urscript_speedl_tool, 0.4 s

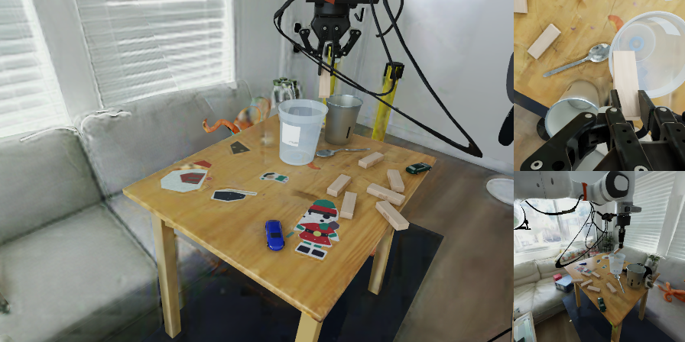R 161 196 778, 1 100 -1, -99 1 10, 24. Camera 420, 0 52 85, 100 0 0

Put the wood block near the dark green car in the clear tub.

speedl(in_tool([0.014, 0.056, 0.006, 0.00, -0.21, -0.04]), a=5)
rq_move(254)
